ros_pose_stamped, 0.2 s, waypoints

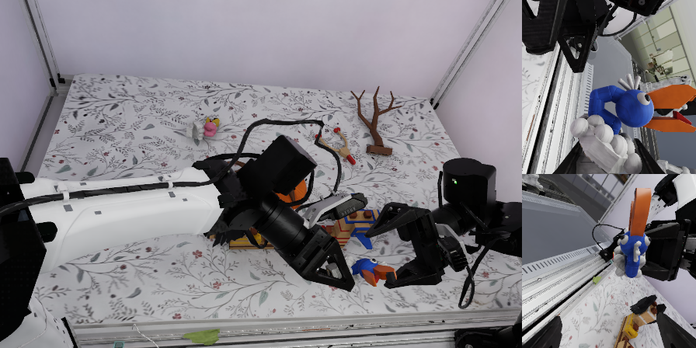R 113 -96 194, -37 91 -18, 68 40 62, 89. L 74 -4 219, -51 -76 -41, -63 1 77, 43. Camera -122 206 699, 62 -18 -77, -10 -98 15
right_pose: {position: {x: 0.1133, y: -0.0961, z: 0.1941}, orientation: {x: -0.191, y: -0.744, z: -0.514, w: 0.382}}
right_gripper: {position: 0.0891}
left_pose: {position: {x: 0.0737, y: -0.0037, z: 0.2191}, orientation: {x: 0.704, y: -0.455, z: -0.007, w: 0.545}}
left_gripper: {position: 0.0434}

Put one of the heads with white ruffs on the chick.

right_gripper: {position: 0.0894}
left_pose: {position: {x: 0.0753, y: -0.0076, z: 0.1948}, orientation: {x: 0.663, y: -0.491, z: 0.056, w: 0.563}}
left_gripper: {position: 0.0302}
